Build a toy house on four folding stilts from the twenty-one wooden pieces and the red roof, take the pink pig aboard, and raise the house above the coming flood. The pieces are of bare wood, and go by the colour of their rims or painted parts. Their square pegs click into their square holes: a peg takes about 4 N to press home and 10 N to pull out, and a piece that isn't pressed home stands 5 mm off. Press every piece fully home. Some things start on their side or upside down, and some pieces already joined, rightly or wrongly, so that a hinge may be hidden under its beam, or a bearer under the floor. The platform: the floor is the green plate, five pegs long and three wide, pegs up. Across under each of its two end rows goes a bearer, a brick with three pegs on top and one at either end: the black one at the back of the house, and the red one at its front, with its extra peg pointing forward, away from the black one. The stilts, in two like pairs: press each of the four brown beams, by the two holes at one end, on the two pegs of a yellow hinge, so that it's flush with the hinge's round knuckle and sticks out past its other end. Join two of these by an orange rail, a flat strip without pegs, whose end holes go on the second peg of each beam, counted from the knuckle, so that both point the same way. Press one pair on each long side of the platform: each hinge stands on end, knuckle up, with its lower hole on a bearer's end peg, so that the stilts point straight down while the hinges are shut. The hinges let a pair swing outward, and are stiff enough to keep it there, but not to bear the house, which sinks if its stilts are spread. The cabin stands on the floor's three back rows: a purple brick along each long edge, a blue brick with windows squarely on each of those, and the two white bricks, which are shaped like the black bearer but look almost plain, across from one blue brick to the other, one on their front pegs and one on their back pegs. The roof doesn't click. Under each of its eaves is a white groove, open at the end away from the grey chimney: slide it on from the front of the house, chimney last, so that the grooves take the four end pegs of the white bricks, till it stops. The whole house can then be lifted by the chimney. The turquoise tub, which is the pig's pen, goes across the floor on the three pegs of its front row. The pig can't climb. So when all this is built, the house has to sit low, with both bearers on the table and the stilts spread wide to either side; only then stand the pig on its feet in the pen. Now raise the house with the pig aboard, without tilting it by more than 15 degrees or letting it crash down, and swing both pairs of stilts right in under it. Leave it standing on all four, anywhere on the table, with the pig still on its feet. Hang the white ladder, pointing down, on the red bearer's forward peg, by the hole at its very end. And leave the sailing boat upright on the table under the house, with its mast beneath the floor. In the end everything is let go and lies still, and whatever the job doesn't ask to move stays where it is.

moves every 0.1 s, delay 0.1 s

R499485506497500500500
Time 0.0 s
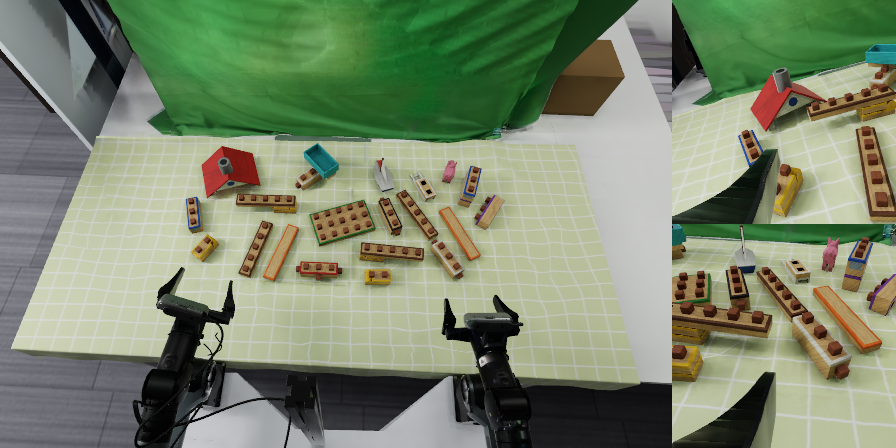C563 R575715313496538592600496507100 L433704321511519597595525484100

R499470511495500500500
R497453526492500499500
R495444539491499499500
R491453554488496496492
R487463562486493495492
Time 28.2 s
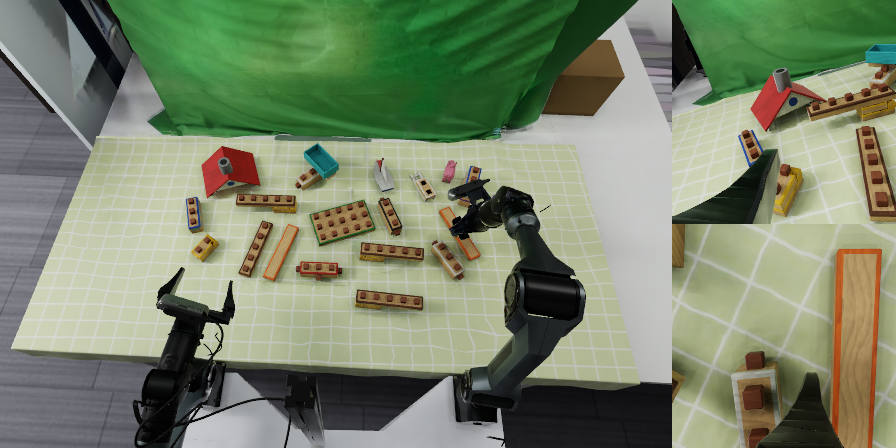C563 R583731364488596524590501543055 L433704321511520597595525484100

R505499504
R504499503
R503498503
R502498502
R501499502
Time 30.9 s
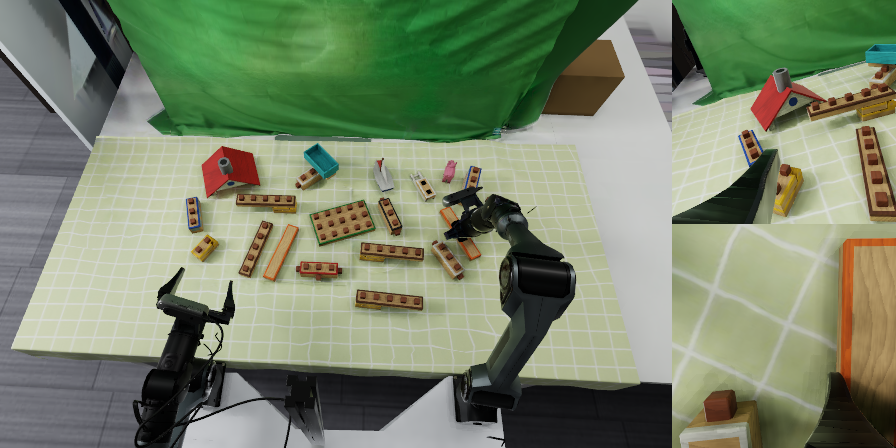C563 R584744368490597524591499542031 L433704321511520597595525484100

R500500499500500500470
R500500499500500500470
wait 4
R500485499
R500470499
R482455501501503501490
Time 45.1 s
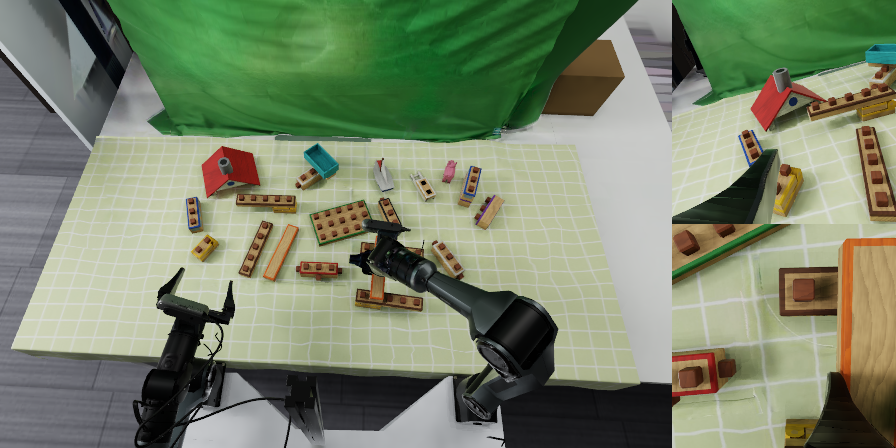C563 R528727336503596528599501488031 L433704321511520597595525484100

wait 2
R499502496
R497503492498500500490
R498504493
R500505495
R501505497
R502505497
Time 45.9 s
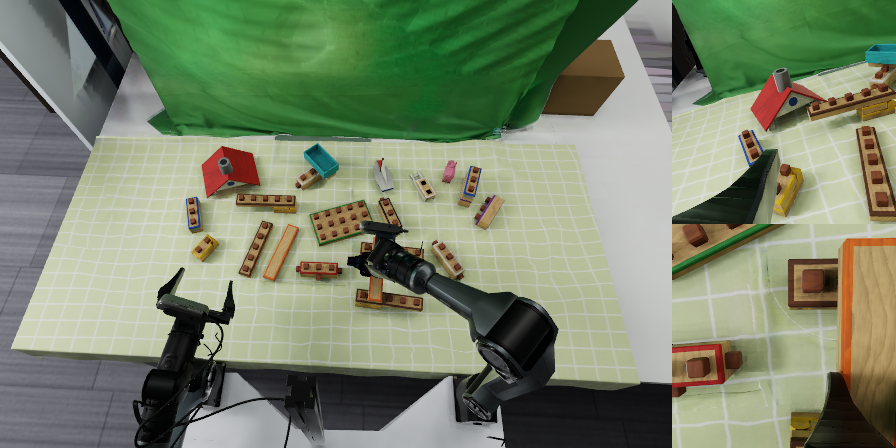C563 R526727335502596528599501489031 L433704321511520597595525484100

R502504498
R502505498
R502505497
R502504497
R502504498
R501503499
R500502499
R500502499
hold
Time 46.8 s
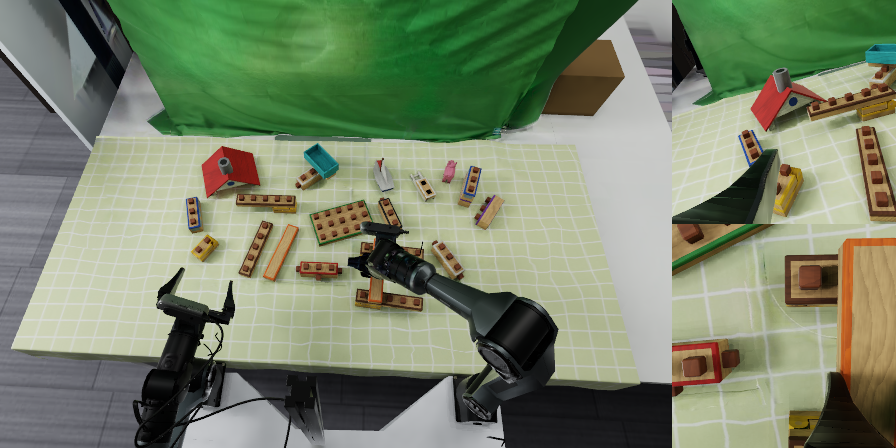C563 R527728335502596527599501489031 L433704321511520597595525484100

hold
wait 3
R501500501
R502500501501500500490
hold
hold
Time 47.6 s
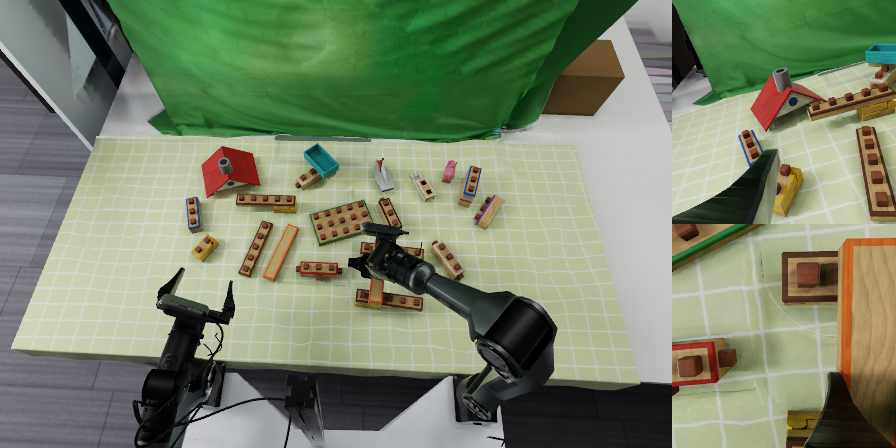C563 R527728334503596526599500488031 L433704321511520597595525484100

R500498501
R500498502
R500498502
R500498502
R500498501
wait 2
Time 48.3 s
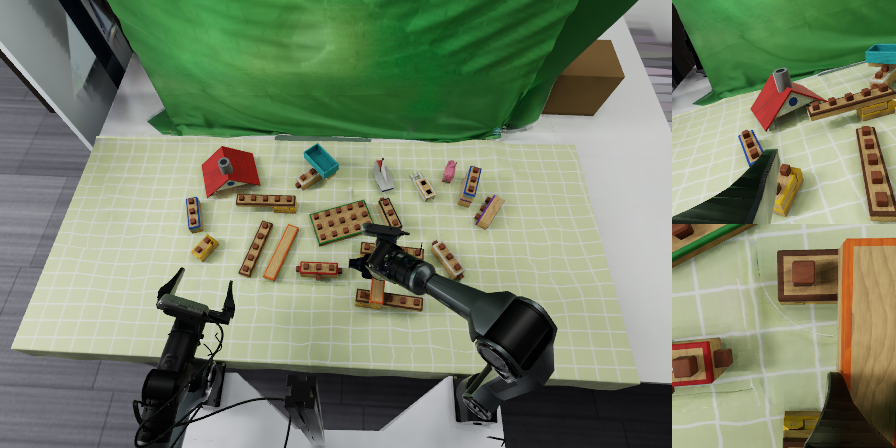C563 R528729334503596526599500488031 L433704321511520597595525484100

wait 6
R499500501
R498499502
R498499502
R498499502
R498499501
R498499501
R498499502
R498499502
R498499502
hold
hold
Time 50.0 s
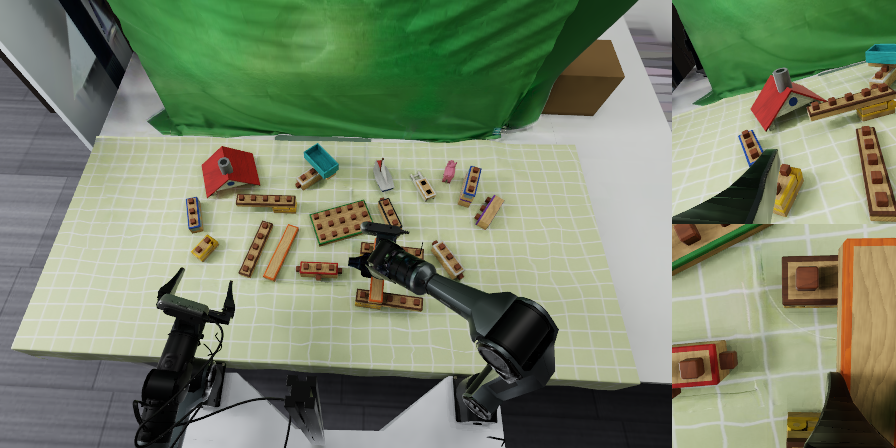C563 R527728335502596528599501488031 L433704321511520597595525484100

R501502499
R501502499
R501502499
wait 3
R501502499
R502504498
R502504498
R502505498
R501504499
R501504499
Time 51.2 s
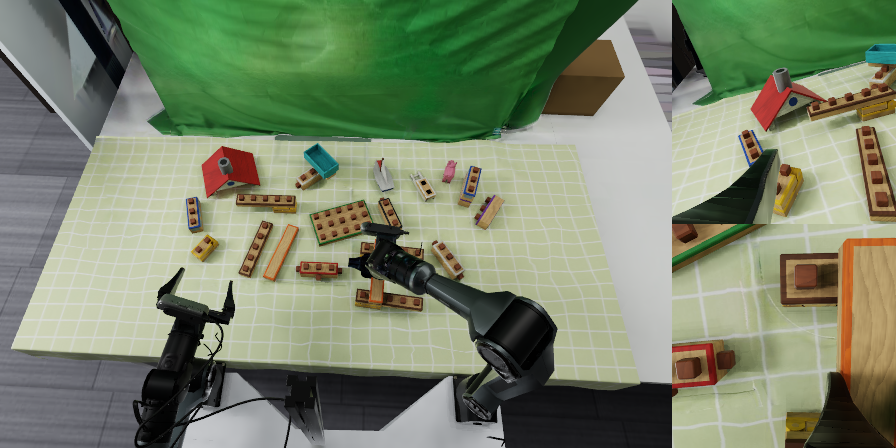C563 R527728335503596527599500488031 L433704321511520597595525484100

R501504500
R500505500
R500505500
R501505500
R500505500
R500505500
R500505499
R501505499
R500505499
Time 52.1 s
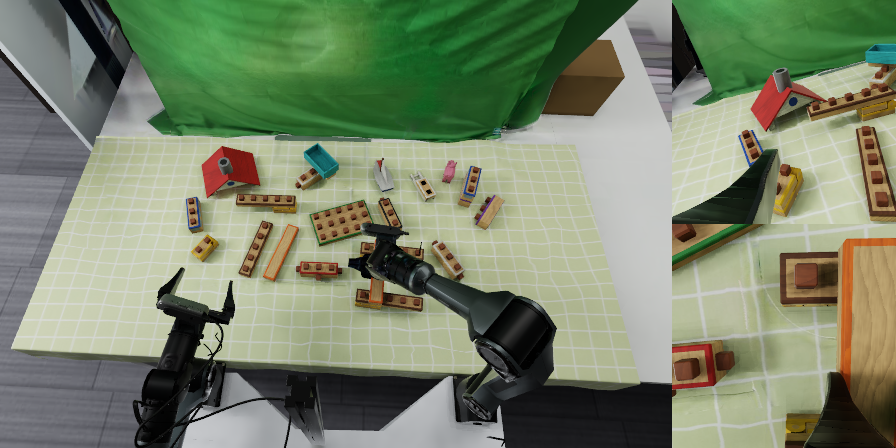C563 R527729335503596527599500488031 L433704321511520597595526484100

R500504499
R501504499
R501504499
R501499499
R501493500
R501492500
R501491500
R500489500
R499487500
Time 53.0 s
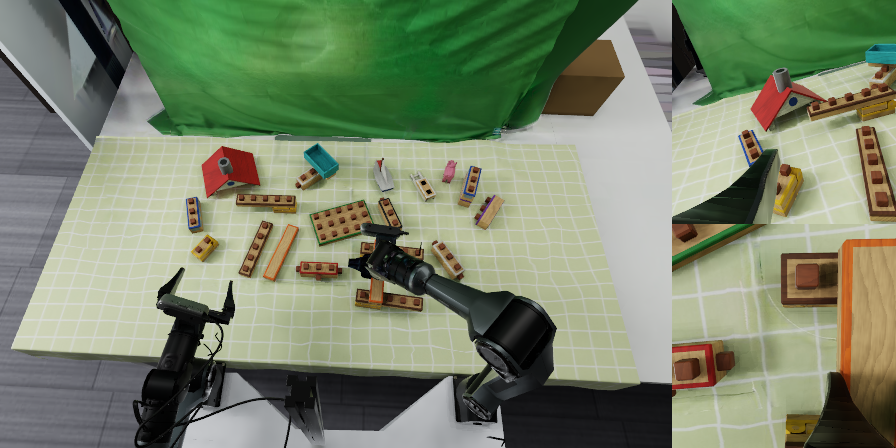C563 R527729335503596527599500489031 L433704321511520597595526484100

R498489500
R496491499
R496492499
R497492499
R498492500
R498492500
R498492500
R498492500
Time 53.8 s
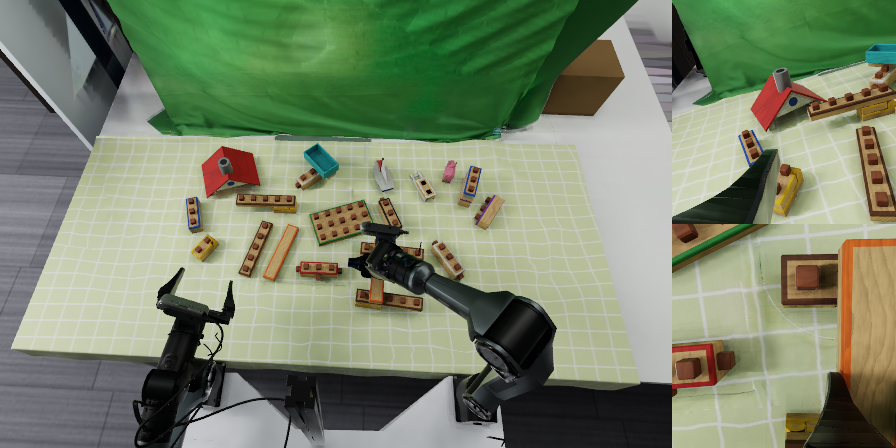C563 R527728335503596527599500489031 L433704321511520597595526484100

R498493500
R499495500
R500497500
hold
hold
